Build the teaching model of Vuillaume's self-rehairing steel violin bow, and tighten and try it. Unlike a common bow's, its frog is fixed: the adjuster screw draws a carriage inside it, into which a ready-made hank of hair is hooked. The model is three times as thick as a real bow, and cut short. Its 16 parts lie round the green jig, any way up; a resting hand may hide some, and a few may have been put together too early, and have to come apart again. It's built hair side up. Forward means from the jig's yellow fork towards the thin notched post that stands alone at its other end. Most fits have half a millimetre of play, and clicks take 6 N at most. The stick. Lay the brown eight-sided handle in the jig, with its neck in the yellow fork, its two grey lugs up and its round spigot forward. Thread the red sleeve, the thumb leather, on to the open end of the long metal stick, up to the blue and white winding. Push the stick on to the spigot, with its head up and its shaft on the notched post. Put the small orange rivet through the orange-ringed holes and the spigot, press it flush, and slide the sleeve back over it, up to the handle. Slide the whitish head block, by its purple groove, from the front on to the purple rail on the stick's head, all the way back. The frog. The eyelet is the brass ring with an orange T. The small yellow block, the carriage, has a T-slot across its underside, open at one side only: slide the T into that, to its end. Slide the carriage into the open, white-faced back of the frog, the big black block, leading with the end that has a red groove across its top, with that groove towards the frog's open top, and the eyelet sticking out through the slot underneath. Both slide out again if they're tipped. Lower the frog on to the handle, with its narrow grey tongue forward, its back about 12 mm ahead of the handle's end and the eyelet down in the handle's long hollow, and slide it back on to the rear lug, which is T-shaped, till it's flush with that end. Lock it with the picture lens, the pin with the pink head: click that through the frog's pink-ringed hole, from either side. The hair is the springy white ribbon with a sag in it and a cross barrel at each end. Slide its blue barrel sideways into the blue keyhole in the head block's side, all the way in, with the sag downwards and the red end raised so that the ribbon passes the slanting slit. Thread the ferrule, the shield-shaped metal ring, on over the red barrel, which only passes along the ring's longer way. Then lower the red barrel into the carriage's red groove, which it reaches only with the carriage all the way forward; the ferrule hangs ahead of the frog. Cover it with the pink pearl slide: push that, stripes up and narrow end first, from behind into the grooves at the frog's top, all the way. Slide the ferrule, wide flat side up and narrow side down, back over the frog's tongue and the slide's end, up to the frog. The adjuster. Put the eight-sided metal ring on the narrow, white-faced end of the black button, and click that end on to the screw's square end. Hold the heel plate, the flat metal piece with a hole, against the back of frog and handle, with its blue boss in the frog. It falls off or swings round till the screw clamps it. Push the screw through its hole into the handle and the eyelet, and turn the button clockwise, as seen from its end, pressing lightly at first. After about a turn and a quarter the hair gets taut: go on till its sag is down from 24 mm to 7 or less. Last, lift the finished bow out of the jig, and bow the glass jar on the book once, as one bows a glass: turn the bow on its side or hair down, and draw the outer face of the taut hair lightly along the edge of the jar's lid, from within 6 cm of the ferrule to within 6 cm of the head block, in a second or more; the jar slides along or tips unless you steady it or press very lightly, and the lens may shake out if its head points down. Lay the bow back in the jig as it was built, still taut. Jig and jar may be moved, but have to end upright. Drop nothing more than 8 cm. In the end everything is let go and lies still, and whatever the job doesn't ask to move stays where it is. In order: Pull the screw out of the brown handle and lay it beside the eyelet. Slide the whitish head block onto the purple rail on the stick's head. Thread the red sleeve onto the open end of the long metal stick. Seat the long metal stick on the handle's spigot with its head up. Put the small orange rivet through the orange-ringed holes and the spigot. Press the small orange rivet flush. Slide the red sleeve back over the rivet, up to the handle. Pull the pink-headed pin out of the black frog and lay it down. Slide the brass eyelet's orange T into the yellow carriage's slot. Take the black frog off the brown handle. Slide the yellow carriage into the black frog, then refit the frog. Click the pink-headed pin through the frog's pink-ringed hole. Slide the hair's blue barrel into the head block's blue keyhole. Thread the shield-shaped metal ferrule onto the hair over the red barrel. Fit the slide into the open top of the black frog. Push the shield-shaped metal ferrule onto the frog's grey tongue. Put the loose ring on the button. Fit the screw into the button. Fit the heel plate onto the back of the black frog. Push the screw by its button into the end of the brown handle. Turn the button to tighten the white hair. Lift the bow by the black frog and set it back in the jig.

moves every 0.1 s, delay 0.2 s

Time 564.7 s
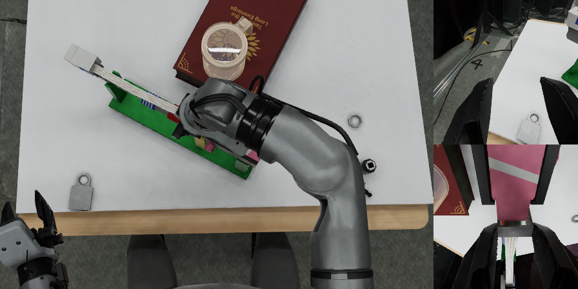C579 R489699298482597515453505412028e529640271 L426688266464535586592501539042e418640219

R502492507502502502490
R502492506502502502490
R502492506502502502490
R500493505501502502490
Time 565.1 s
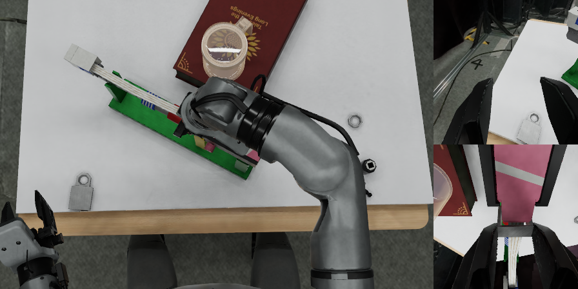C579 R491698299482597516453506412028e529640271 L426688266464535586592501539042e418640219

R500494506501503502490
R499494506501503501490
R499494506501502501490
R498494505501502502490
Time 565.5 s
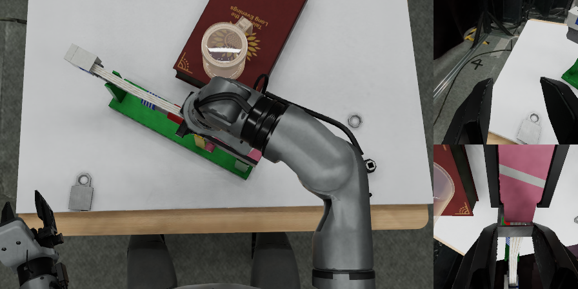C579 R491698299482597516453506412028e530639271 L426688266464535586592501539042e418640219

R498493507502502502490
R499493507503502502490
R499493507503502502490
R498494507502502502490
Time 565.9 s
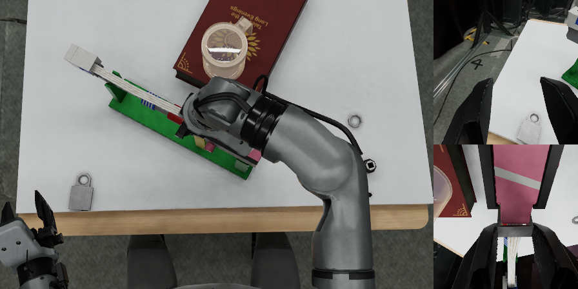C579 R491698299483597516453506412028e530639271 L426688266464535586592501539042e418640219

R497495506501503502490
R498494507502503502490
R499494507502503502490
R498494506501502502490
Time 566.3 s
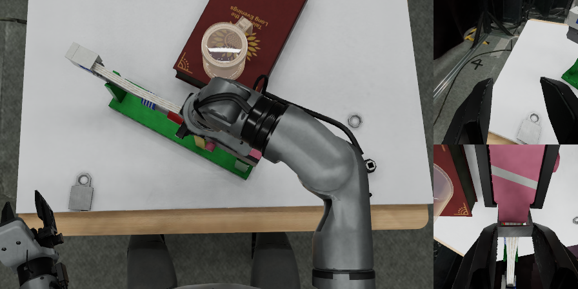C579 R491698299483597516453506412028e530639271 L426688266464535586592501539042e418640219

R498494506501502502490
R499495506502502502490
R499495507502502501490
R499494507502502502490
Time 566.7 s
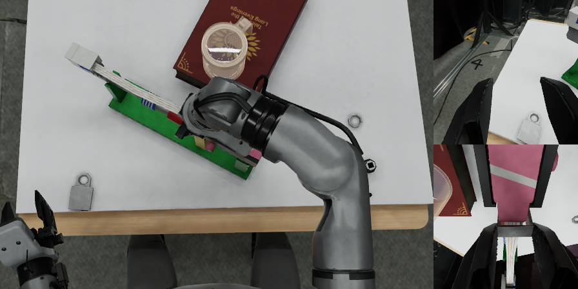C579 R491698298482597516453505412028e530639271 L426688266464535586592501539042e418640219

R498494507502502502490
R499494507502502502490
R499494507502503502490
R498494507502503502490
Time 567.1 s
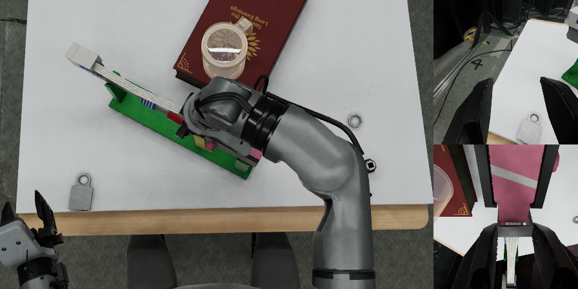C579 R491698299482597516453506412028e531639271 L426688266464535586592501539042e418640219

R498494507502502502490
R498495506
R498495506
R498495506501502502490
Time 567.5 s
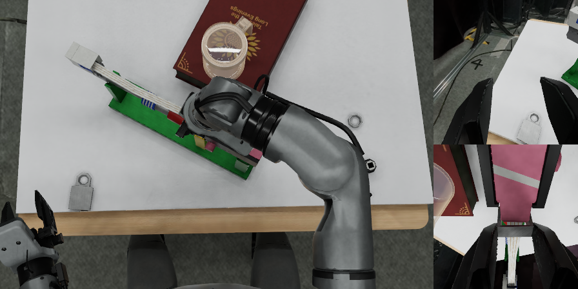C579 R491698299482597516453506412028e531639271 L426688266464535586592501539042e418640219

R499495506501503502490
R499495507502503501490
R499495506502502501490
R500495506
R502494505501502502490
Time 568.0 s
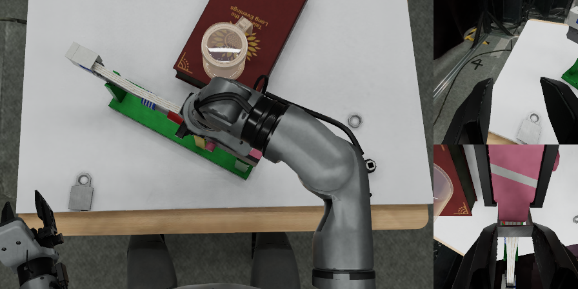C579 R491698299482597516453506412028e531639271 L426688266464535586592501539042e418640219

R503494505501502502490
R503495504501502502490
R501495504502502502490
R500494505502503502490
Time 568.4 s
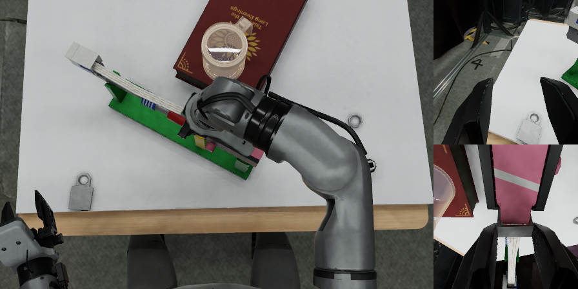C579 R492698298482597516453506412028e532639271 L426688266464535586592501539042e418640219

R498494506502503501490
R498494506501503502490
R498494506501502502490
R498493506501502502490
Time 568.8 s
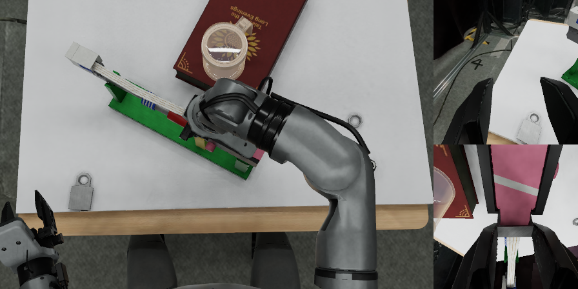C579 R492698298483597516453506412028e532639271 L426688266464535586592501539042e418640219

R499494507502502502490
R499494507502503502490
R499494507502502502490
R498494507502502502490
